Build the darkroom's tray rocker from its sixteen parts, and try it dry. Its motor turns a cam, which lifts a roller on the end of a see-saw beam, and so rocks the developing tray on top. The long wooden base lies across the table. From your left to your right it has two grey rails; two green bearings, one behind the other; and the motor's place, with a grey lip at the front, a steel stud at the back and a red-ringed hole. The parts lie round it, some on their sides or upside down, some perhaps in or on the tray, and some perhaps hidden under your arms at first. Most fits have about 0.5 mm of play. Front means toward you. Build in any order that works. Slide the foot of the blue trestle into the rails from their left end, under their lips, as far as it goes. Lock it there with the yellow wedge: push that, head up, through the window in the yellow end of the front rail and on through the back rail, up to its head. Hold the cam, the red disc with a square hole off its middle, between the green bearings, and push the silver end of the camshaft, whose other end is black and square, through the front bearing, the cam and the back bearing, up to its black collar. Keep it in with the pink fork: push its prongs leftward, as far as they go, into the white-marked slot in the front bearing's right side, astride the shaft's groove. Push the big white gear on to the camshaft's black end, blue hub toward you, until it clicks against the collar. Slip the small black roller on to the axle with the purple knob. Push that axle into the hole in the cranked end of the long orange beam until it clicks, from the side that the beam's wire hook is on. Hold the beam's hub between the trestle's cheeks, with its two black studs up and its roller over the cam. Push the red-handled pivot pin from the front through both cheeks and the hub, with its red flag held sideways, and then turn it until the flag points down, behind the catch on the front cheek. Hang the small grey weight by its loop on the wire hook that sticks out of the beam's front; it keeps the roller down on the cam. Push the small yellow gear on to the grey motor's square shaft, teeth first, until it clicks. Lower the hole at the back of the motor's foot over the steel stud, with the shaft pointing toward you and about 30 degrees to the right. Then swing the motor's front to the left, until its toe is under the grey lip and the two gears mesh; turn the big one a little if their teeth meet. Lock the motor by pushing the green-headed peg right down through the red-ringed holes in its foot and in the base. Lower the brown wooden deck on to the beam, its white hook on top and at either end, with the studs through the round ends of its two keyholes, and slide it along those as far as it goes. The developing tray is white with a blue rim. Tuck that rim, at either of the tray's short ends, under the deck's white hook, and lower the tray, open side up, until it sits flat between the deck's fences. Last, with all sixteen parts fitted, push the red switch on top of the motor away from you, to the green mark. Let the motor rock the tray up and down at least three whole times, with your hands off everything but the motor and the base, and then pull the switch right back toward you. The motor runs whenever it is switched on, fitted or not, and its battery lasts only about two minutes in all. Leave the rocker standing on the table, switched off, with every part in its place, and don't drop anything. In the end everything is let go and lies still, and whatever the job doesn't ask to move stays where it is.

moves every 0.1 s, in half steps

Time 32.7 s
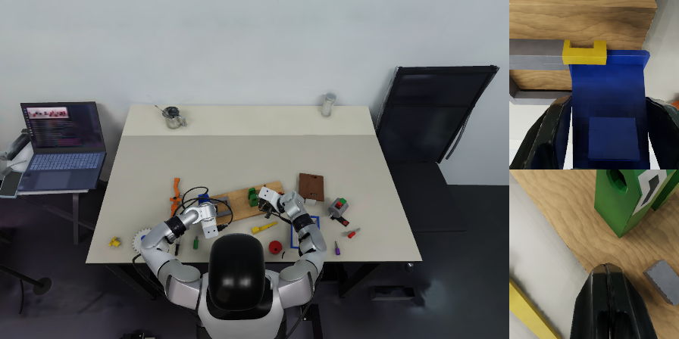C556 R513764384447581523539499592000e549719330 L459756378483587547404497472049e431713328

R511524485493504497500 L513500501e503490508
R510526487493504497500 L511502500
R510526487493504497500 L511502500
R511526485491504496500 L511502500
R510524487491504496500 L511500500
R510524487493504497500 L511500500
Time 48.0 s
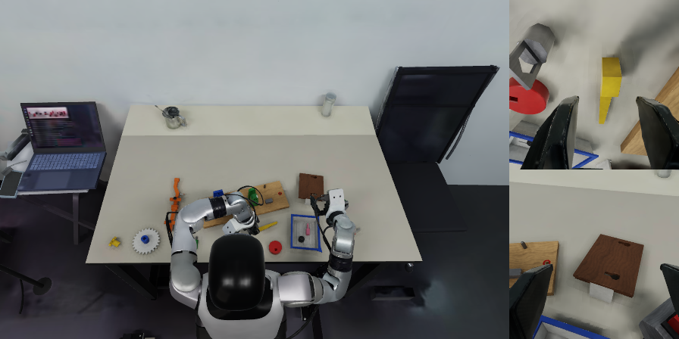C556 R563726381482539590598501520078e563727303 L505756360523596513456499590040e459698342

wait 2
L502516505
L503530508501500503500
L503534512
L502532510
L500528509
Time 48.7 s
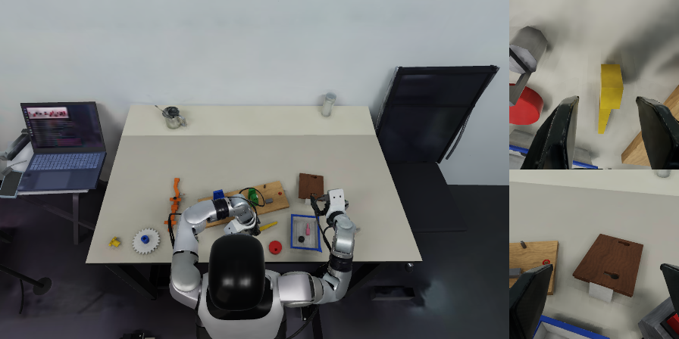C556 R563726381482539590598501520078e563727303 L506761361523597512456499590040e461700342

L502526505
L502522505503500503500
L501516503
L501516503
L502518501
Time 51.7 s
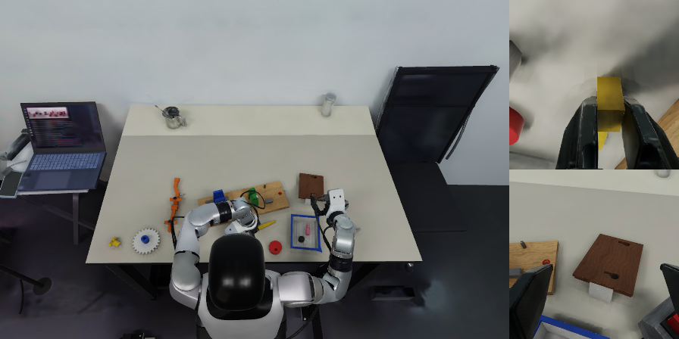C556 R563726381482539590598501520078e563727303 L504765363519597517451495587015e462703342

L471434476497466497490
L480446471496462494490
L477462472497458492490
L476466476497456492490
L475472478499454493490
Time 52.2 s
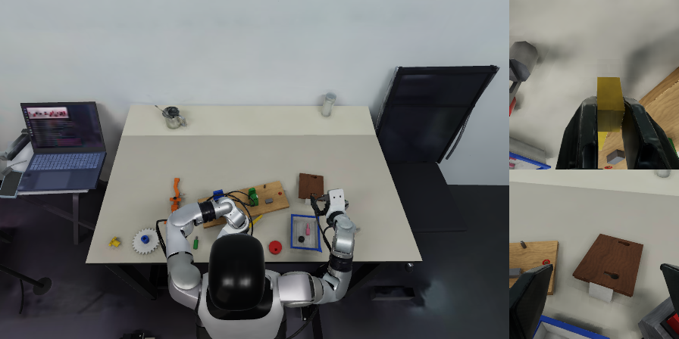C556 R563726381482539590598501520078e563727303 L495757359513597521427495568015e450702340

L475474478499454493490
L472480479498454495490
L470482480498454495490
L471486481500454496490
L471488481501454494490
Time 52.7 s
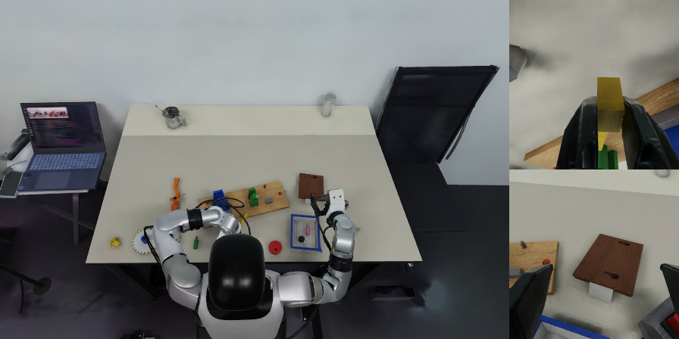C556 R563726381482539590598501520078e563727303 L487755354505597524408495539015e441704337

L471490482501452494490
L470492484502452495490
L470496484502454495490e473490486
L468498483502454495490e475486487
L468504483502456496490
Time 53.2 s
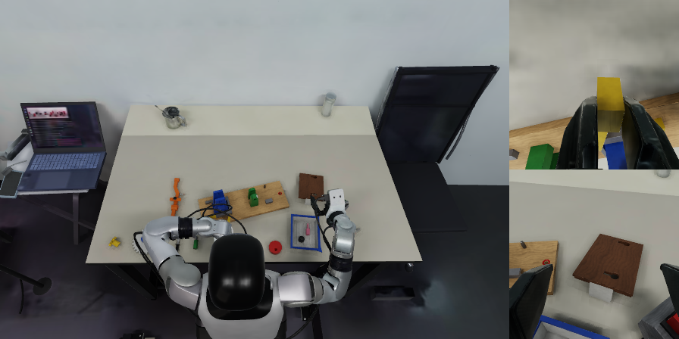C556 R563726381482539590598501520078e563727303 L479756351497597526400496505015e434704333

L474510480499460497490
L479506488501468498490
L482502496503474497490e491488496
L486502498503480497490e494482499
L485504493501482498490
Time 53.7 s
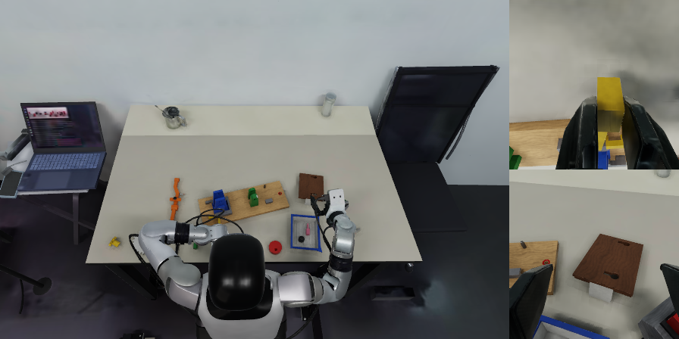C556 R563726381482539590598501520078e563727303 L474758349493597525401496485015e432704332

L489508491499484497490
L487504494501484498490
L489504495501484498490
L494498499503490497490e499488502
L499496502e500486504
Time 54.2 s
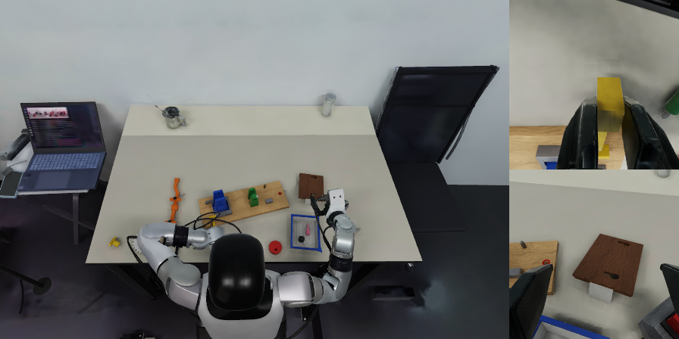C556 R563726381482539590598501520078e563727303 L472760347490597524403497474015e431704331

hold
hold
hold
L503496499
hold
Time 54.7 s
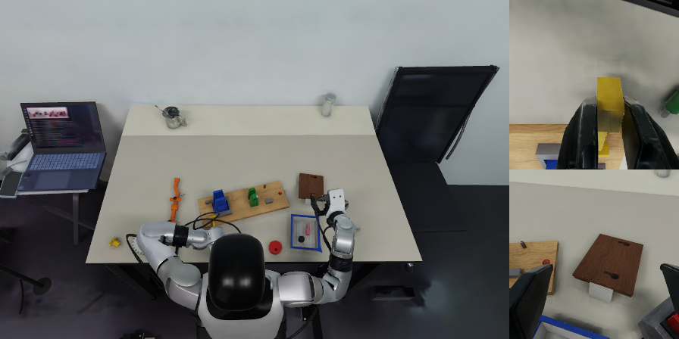C556 R563726381482539590598501520078e563727303 L472760347491597524404497474015e431703331

hold
hold
hold
R471512500498498499466
R445524499496498498466
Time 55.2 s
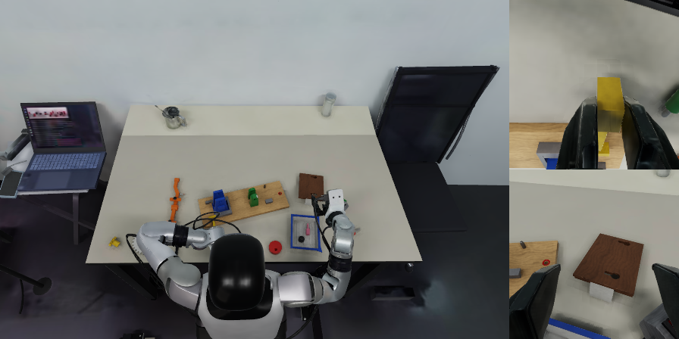C556 R562727381482539590598501519058e562728303 L472759347491597524404497474015e431703331

R426532499495496498478
R421534500495496498494
R419534501495496498500
R420534501495496498500
R420534501494496495500
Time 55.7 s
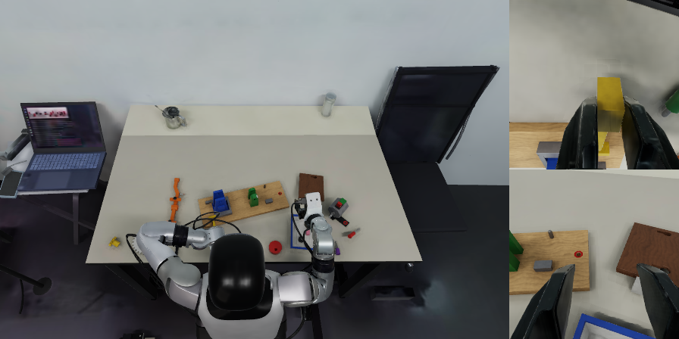C556 R547734381480543588598502521045e555734305 L472759347491597524404498474015e431703331

R419534501494496495500
R417534500495494498500
R418534498495494498500
R419534501495494496500
R417532500497494497500
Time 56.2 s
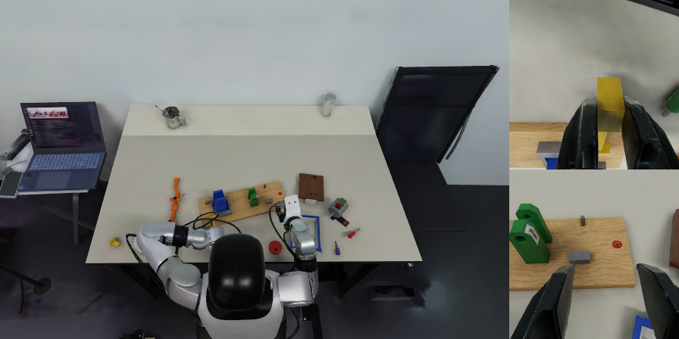C556 R529743380479548585597501523045e544739306 L472759347491597524404498474015e431703331

R418532502497494497500
R418532502497496497500
R421532500495496498500
R441518500
R451514506e486500507
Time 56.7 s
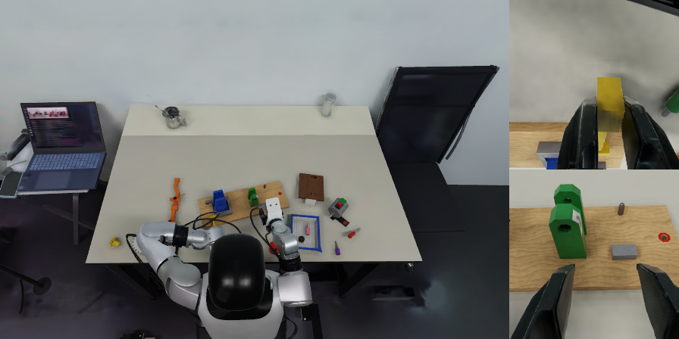C556 R516750381480552583597500524045e536741306 L472759347491597524404498474015e431703331

R458514514501494498500e491498509
R454514514500492500500
R460512511500494500500
R467506509
R470504508
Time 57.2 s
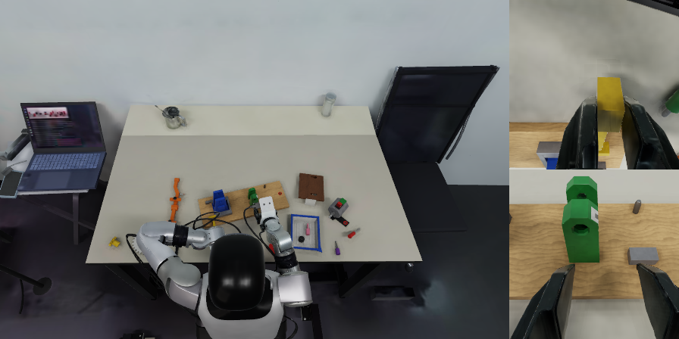C556 R511754383479553582597499525045e534740308 L472759347491597524404498474015e431703331

R472502509
R473502507
R471500507
R473498506
R477496503
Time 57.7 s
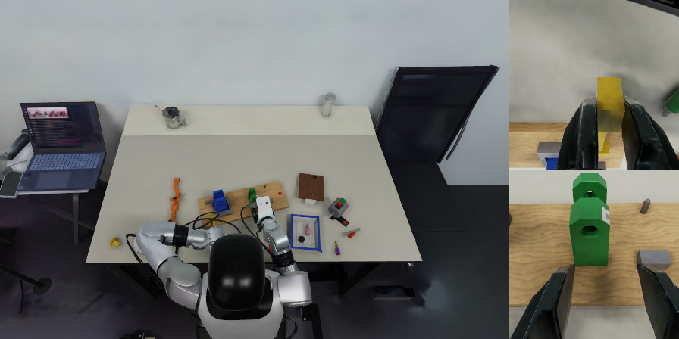C556 R509756385480553582597499525045e533740308 L472759347491597524404498474015e431703331

R481494503
R482492501
R482492501
R482490501
R482490501
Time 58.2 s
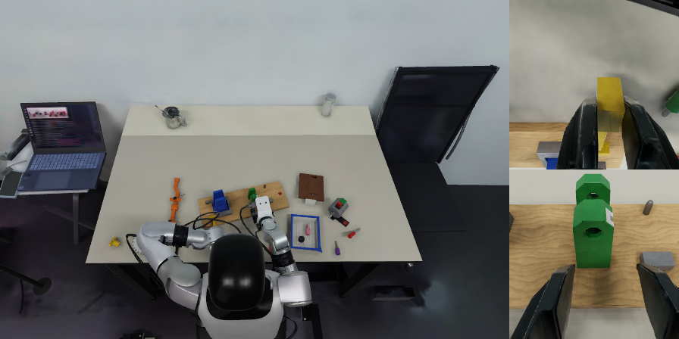C556 R508755385479553582597499525045e533740308 L472759347491597524404498474015e431703331

R487492501
R493494501
R496496500
hold
hold
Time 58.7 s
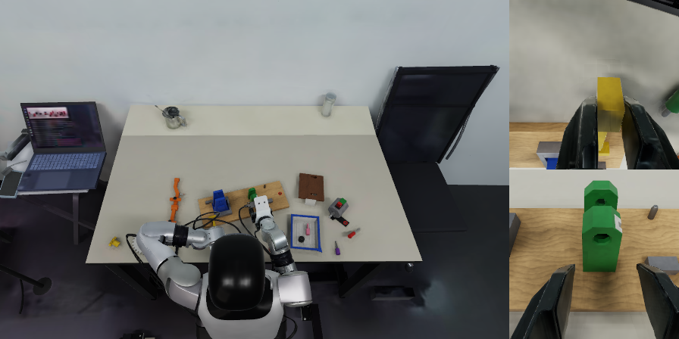C556 R507755385478552583597499526045e532740309 L472759347491597524404498474015e431703331

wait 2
R492506512501498503500
R486510527
R487512523
R491514520502500501500
R494516519
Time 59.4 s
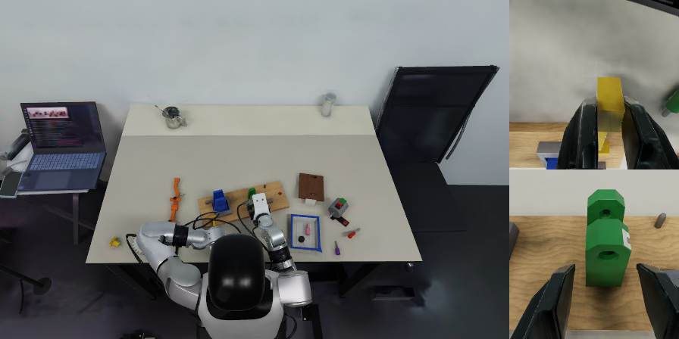C556 R505756389478550583596499526045e531739311 L472759347491597524404498474015e431703331

R494512519
R493512515
R494510513
R495508511
R498506505
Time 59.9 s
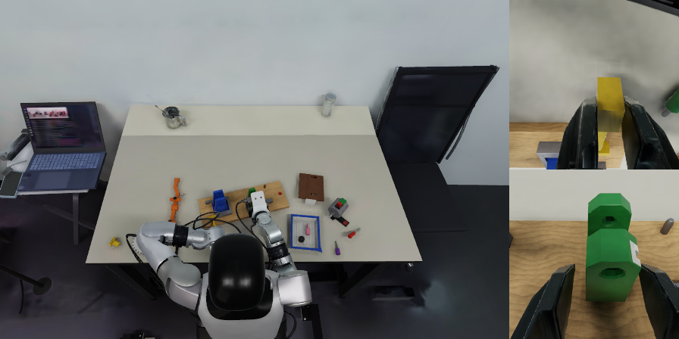C556 R504758392478550584596499526045e530739313 L472759347491597524404498474015e431703331

hold
R499500502500498500460
R499500502499498502460
R500502500499498502469
R498502499499498502471
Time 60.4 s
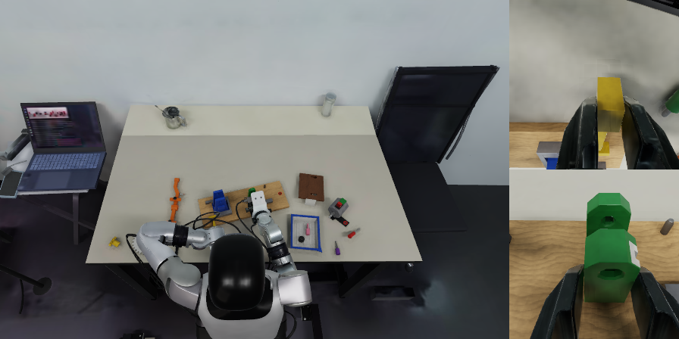C556 R504758392477550584596499527030e531739313 L472759347491597524404498474015e431703331

R496502498500498500471
R498502499500500500471
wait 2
R501506498497500501490
R502512496496500500490
R502512496
R503516493494500499490
R504522491492500499490
R504522491492500499490
R504520491492500499490
R504520491492502499490
R504520491492502499490
R504520491492502499490
R502520490492500499490
R502520490492500499490
R502520490492500499490
R504520491492500499490
R504520491492500499490
R504520491492502499490
R504520491492502499490
R504520491492500499490
R502520490492500499490
R502520490492500499490 L502508501
R504520491492500499490 L503514503501498498490
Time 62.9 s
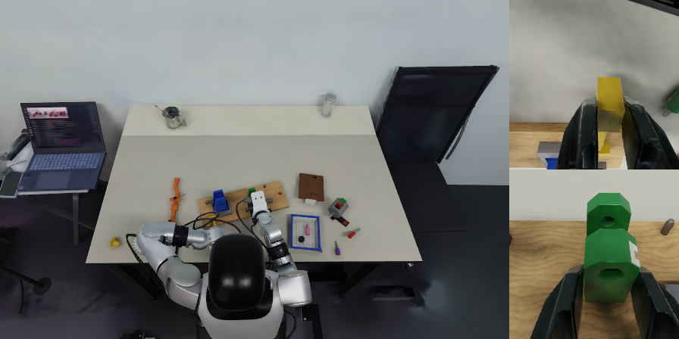C556 R504758392477550584596499527030e531739313 L472759347491597524404498474015e431703331

R504520491492500499490 L503520503501496498490
R504520491492500499490 L503522503
R504520491492500499490 L504516502503498499490
R504520491492500499490 L499510506e507492508
R502520490492500499490 L497506512e506484507
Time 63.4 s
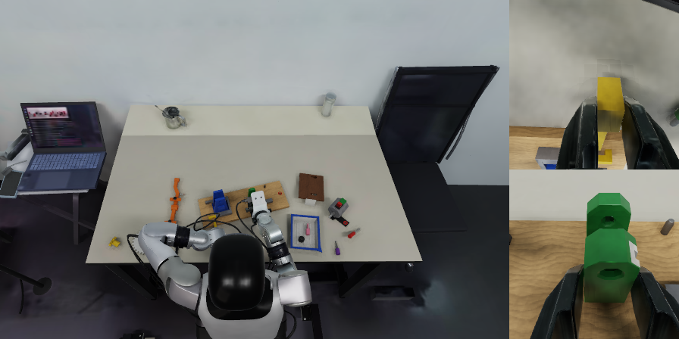C556 R504758392477550584596499527030e531739313 L473762348493596526404500472015e432704331

R504520491492500499490 L496506505
R504520491492500499490 L494508504
R504520491492500499490 L494504508
R504520491492500499490 L494502508
R502520490492500499490 L496502505
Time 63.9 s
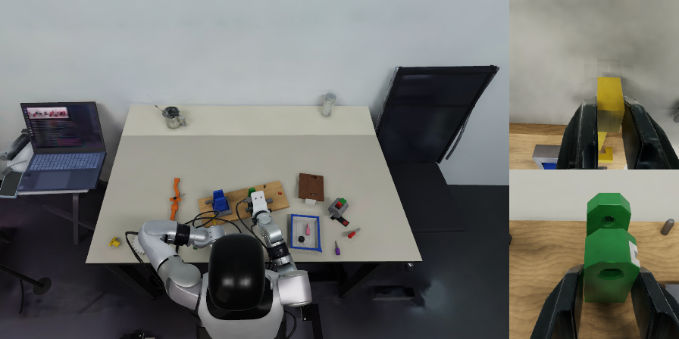C556 R504758392477550584596499527030e531739313 L472763350492596525404500472015e432703332

R502520490492500499490
R504520491492502499490
R504520491492502499490
R504520491492500499490
R502520490492500499490
R502520490492500499490
R504520491492502499490
R504520491492500499490
R504520491492500499490
R502520490492500499490
R504520491492500499490
R504520491492500499490
R504520491492500499490 L501500498499498502490
R504520491492500499490 L503498499
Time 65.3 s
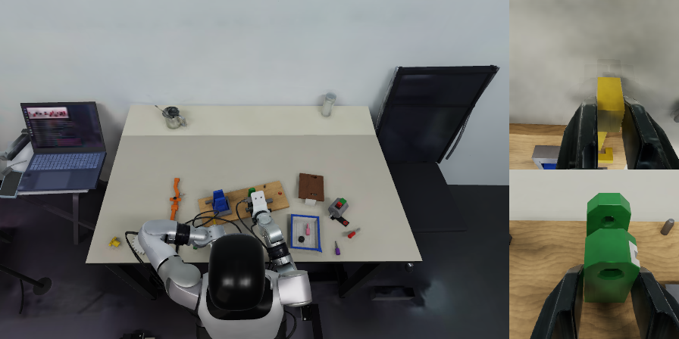C556 R504758392477550584596499527030e531739313 L472763350492596525404499472015e432702332

R504520491492500499490 L504498502
R504520491492500499490 L503498503
R502520490492500499490 L502500505
R504520491492500499490 L502500505
R504520491492500499490 L501500507
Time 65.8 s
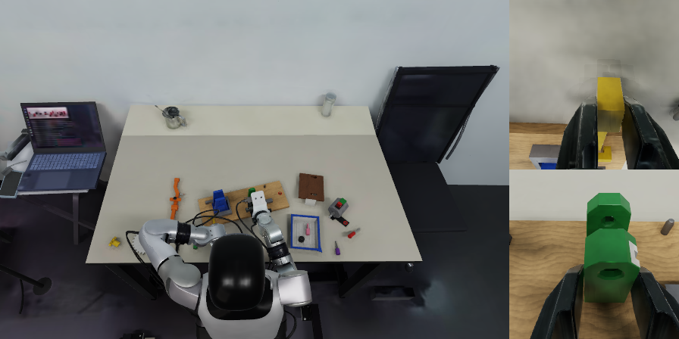C556 R504758392477550584596499527030e531739313 L472763351491596525405498470015e433702332

R504520491492500499490 L501498507
R504520491492500499490 L500498511
R504520491492500499490 L499498513
R502520490492500499490 L498500514
R502520490492500499490 L500500509
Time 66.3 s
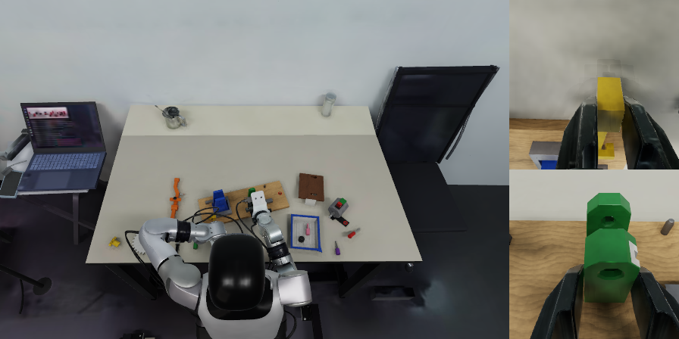C556 R504758392477550584596499527030e531739313 L471763353491596525404498471015e433702333

R504520491492502499490 L500500504
R504520491492500499490
R504520491492500499490
R502520490492500499490
R504520491492500499490
R504520491492500499490
R504520491492500499490
R504520491492500499490
R504520491492500499490
R504520491492500499490
R502520490492500499490
R502520490492500499490
R504520491492500499490 L499500508
R504520491492502499490 L497500516
R504520491492502499490 L495500520
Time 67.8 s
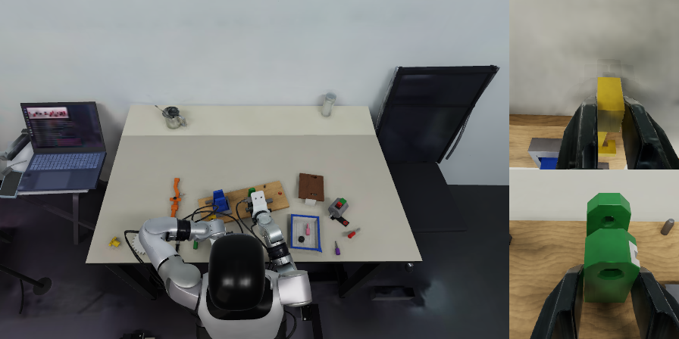C556 R504758392477550584596499527030e531739313 L471763355491596525404498471015e433701333

R504520491492500499490 L495500522
R502520490492500499490 L495500522
R502520490492500499490 L495500522501500498490
R504520491492502499490 L496500524
R504520491492500499490 L495500526
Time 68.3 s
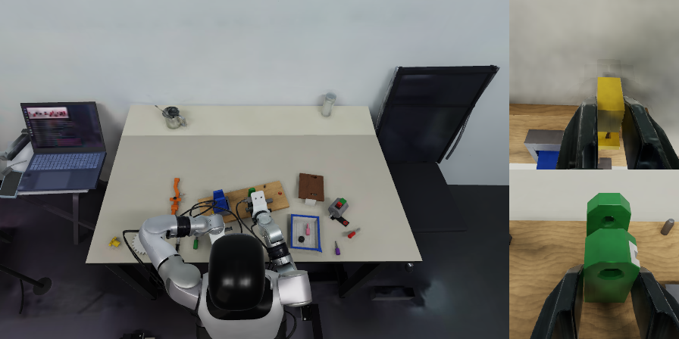C556 R504758392477550584596499527030e531739313 L470763360491596525404499471015e433700333

R504520491492500499490 L495500520
R502520490492500499490 L497500516
R504520491492500499490 L498500514
R504520491492500499490 L499500517
R504520491492500499490 L499500513
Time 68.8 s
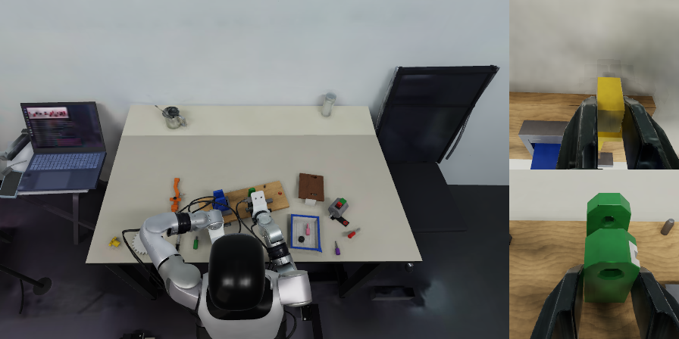C556 R504758392477550584596499527030e531739313 L469763363491596525404499471015e434700334

R504520491492500499490 L499500513
R502520490492500499490 L499500513
R502520490492500499490 L500500515
R504520491492500499490 L500500511
R504520491492502499490 L502500505
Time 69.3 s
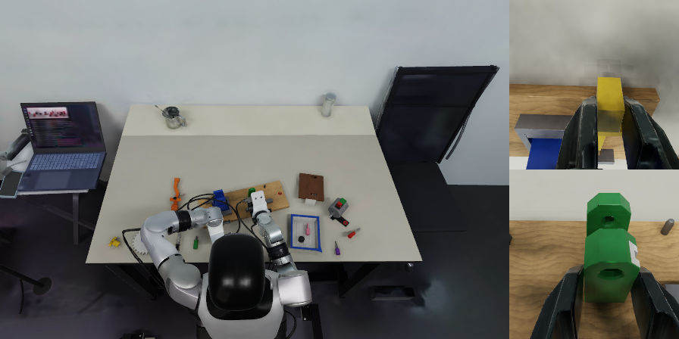C556 R504758392477550584596499527030e531739313 L468763366491597525404499471015e434699334

R504520491492502499490
R504520491492500499490
R502520490492500499490
R502520490492500499490
R504520491492500499490
R504520491492500499490
R504520491492500499490
R504520491492500499490
R504520491492500499490
R504520491492500499490
R504520491492500499490
R502520490492500499490 L499500506
R502520490492500499490 L497500512
R504520491492500499490 L497500512
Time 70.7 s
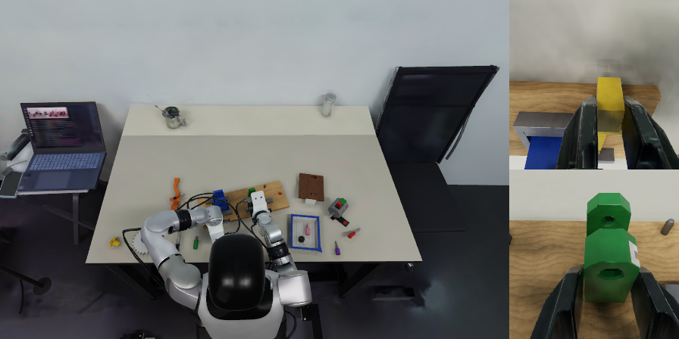C556 R504758392477550584596499527030e531739313 L468763367491597525404499471015e435699334

R504520491492502499490 L496500514
R504520491492502499490 L496500514
R504520491492500499490 L496500514
R502520490492500499490 L497500507
R502520490492500499490
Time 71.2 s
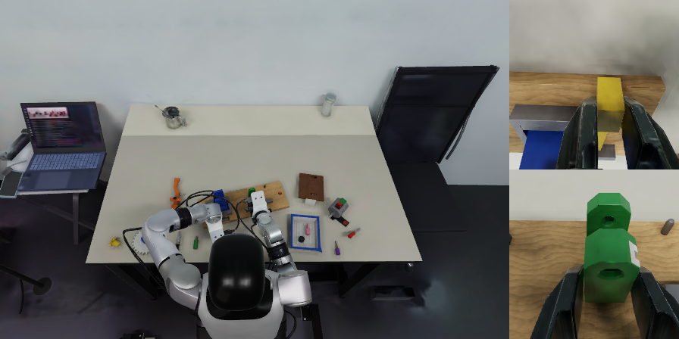C556 R504758392477550584596499527030e531739313 L467763369491597525404499471015e435699335

R504520491492500499490
R504520491492500499490
R502520490492500499490
R504520491492500499490
R504520491492502499490
R504520491492500499490
R504520491492500499490
R502520490492500499490
R504520491492502499490
R504520491492500499490
R504520491492500499490
R502520490492500499490 L499500508
R504520491492500499490 L495500515
R504520491492500499490 L495498515
R504520491492500499490 L494496513
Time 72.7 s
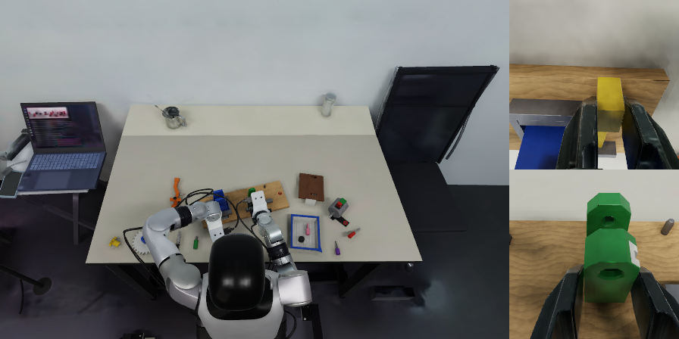C556 R504758392477550584596499527030e531739313 L467763371491597525404499471015e436699335

R502520490492500499490 L494494513504500500490
R502520490492500499490 L493492515506498501490
R504520491492502499490 L494492513506498501490
R504520491492502499490 L495492511
R504520491492500499490 L495492511
R502520490492500499490 L495492511
R502520490492500499490 L497494507503498499490
R504520491492502499490 L499498502502500501490
R504520491492500499490
R504520491492500499490 L498498504
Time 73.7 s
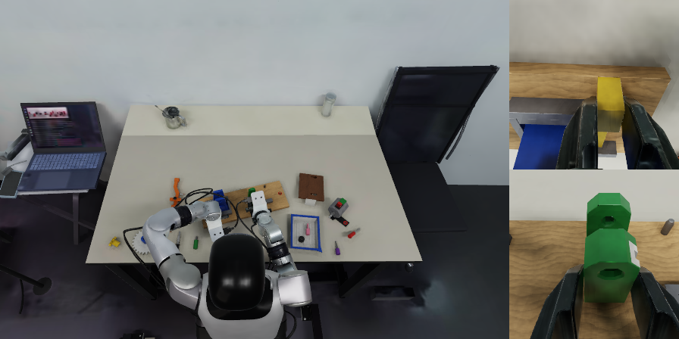C556 R504758393477550584596499527030e531739313 L466763371492597525404499471015e436699335

R502520490492500499490 L498496504
R504520491492500499490 L498496504
R504520491492502499490 L498498504
R502520490492500499490 L498498504
R504520491492500499490 L498498504
R502520490492500499490
R504520491492500499490
R504520491492502499490
R504520491492500499490
R504520491492502499490
R502520490492500499490
R504520491492500499490
R502520490492500499490 L500498500501500498516
R504520491492500499490 L500498500501500498516
R504520491492500499490 L498498499500500500513
R502520490492500499490 L494502493
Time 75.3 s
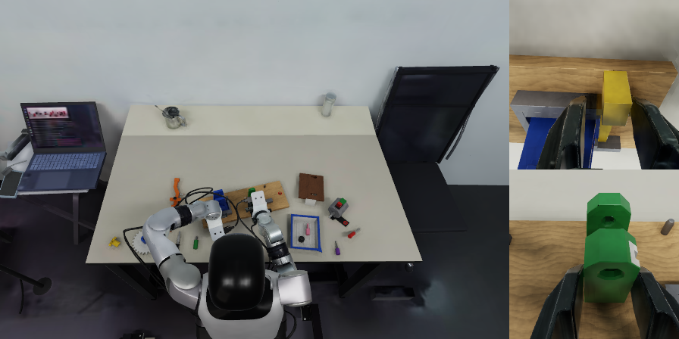C556 R504758393477550584596499527030e531739313 L467762372493596527404501472029e436699335

R504520491492500499490 L494504493
R504520491492500499490 L496504494
R504520491492500499490 L498502495
R504520491492500499490 L500484491
R502520490492500499490 L501464487
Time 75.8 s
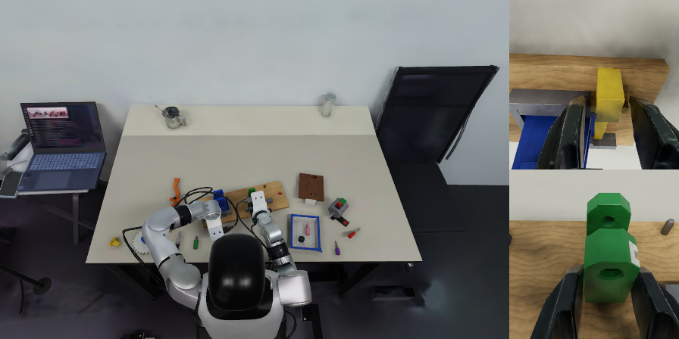C556 R504758393477550584596499527030e531739313 L466760372491596527404499471030e435698335

R502520490492500499490 L507450484
R504520491492500499490 L511448481
R504520491492500499490 L510468483
R504520491492500499490 L508488488
R504520491492500499490 L505502494
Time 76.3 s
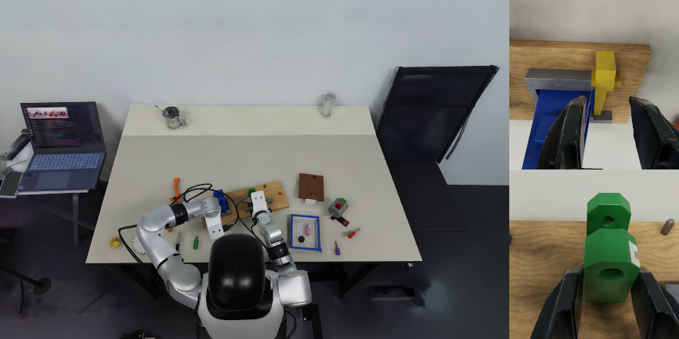C556 R504758393477550584596499527030e531739313 L466752370491596527404499471030e433694333

R502520490492500499490 L503502497
R502520490492500499490 L503502497
R504520491492500499490 L503502497
R504520491492500499490 L503502497
R504520491492500499490
R504520491492500499490
R504520491492500499490
R502520490492500499490
R502520490492500499490
R504520491492500499490
R503514493494500499490 L473498486496510500500
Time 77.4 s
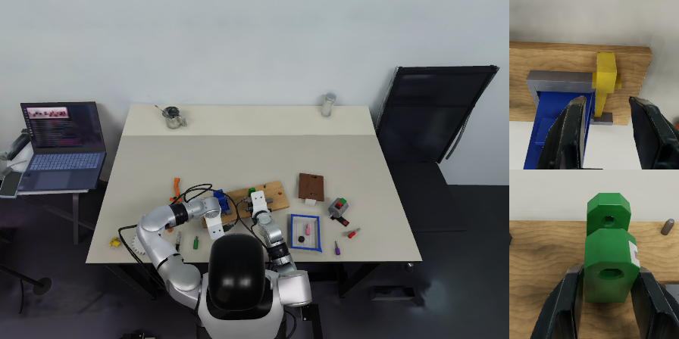C556 R504758393477550584596499527030e531739313 L466752369492596526404500472030e433693333

R502508496496500498490 L446496474492520499500
R502506496 L440496468491524500500
R501506498498500499490 L439500466490528502500
R501504498 L438500463490532502500
R500502500 L436498467492528503500
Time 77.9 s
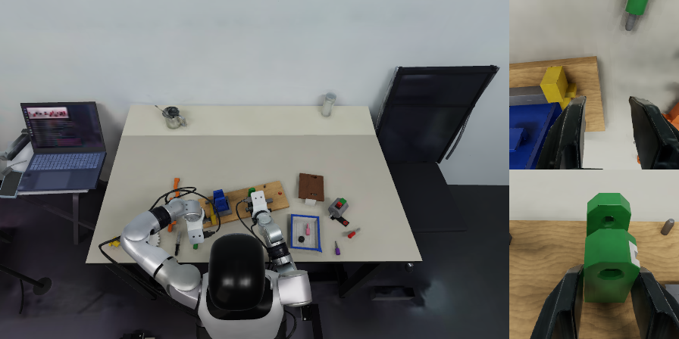C556 R504758393477550584596499527030e531739314 L454751363497598521401500488030e425690324

R500502500500500500540 L434498466492528503500
R501504498500500500540 L431498464490530502500
R501500498500500500536 L432498467491526505500
R503498497500502500517 L434516470491524505500
R506498492 L435534473492524503500
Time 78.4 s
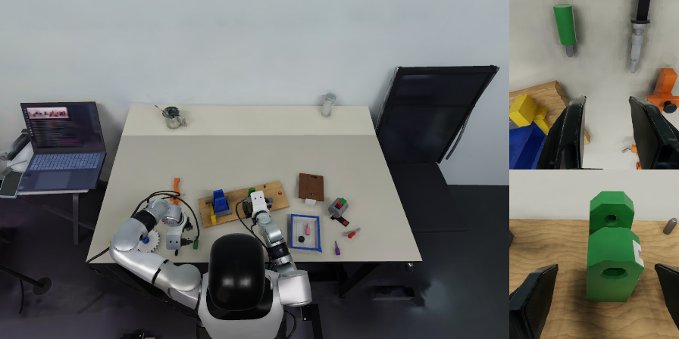C556 R503758392476550583596499528071e531739313 L442752356502599516400501508030e421688318

R505496494 L446532482494516504500
R508488482 L468516492498508505500
R511478472 L487504499
R512466459 L491502496
R514460454 L491502496
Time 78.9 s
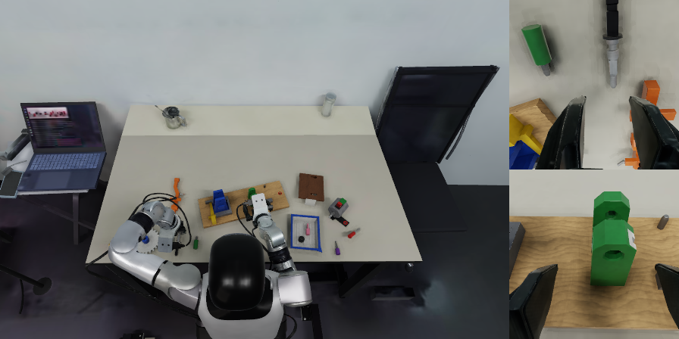C556 R504755388476550583596499528071e531740311 L437755355502599514401500513030e420689317

R518472455496486494500 L493502497
R523486460491474487500 L493502497
R524500461487466481500 L495502498
R516502459486464483500 L496502498
R518502460486464483500 L496502498
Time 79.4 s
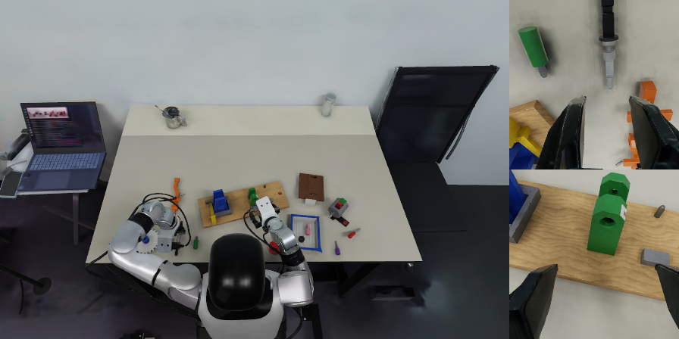C556 R509751379466558574588491547071e543737311 L437755355501599514401499514030e420689316

R514502460485462484500
R518502460486464483500
R520502461486464483500
R516502459486464483500
R522502462486464483500
